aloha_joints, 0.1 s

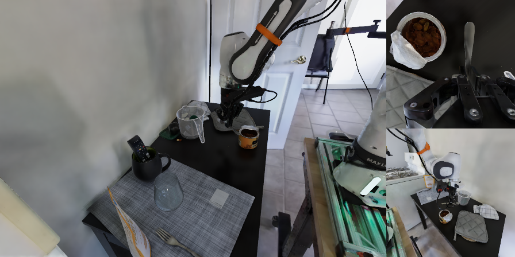R joints -14 7 0 -144 0 151 27, 449 -104 104, -2 1 -100, 65 76 -1, 8. Camera 315 571 530, 34 -76 -55, -92 -38 -4
[-0.236, 0.131, 0.006, -2.511, 0.005, 2.632, 0.476, 0.10]

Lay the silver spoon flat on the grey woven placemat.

[-0.183, 0.060, 0.051, -2.608, -0.009, 2.683, 0.508, 0.00]
